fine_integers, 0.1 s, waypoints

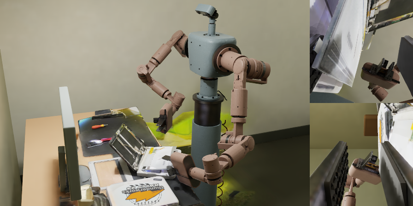R 351 111 122, 61 79 1, 0 1 -100, 24. L 413 396 69, 22 -94 -25, 31 -18 94, 56. Camera 938 1679 873, -32 -88 -34, -94 34 0
35081,11143,12171,-15026,5167,-5138,2380,41341,39604,6868,17691,4444,-227,5564

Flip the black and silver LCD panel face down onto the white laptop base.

35081,11092,12143,-15062,5211,-5189,2488,40858,40976,7101,17710,4448,-227,5558
